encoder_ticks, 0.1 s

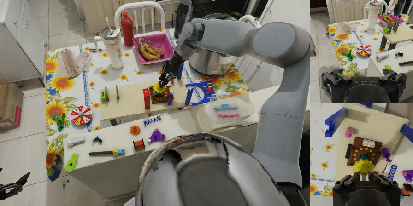R joints -125 -70 55 70 -99 -10 62, 560 -121 249, -8 48 -87, -98 -17 0, 20. L joints 143 -53 -112 -120 -52 35 52, 293 468 295, 73 -30 -61, -37 -93 2, 102. Camera 4 48 1019, 51 -13 -85, -25 -97 0
625,1255,2678,2845,923,1934,2750,20,3677,1450,769,678,1460,2443,2643,102

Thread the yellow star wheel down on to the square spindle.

612,1253,2676,2843,919,1930,2741,0,3677,1450,769,678,1460,2443,2643,102
